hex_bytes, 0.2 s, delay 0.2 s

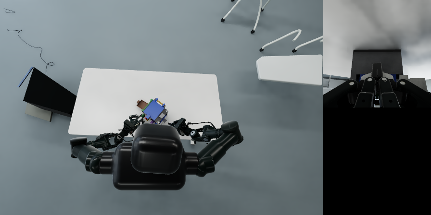R 74 1215 266, -56 71 44, -62 0 -79, 3. L -134 1202 326, 51 47 72, 79 9 -61, 21. Camera 1283, 1 95 31, 100 -1 0

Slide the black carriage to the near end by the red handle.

800800800800800800F707D480579F7F9806806AE5
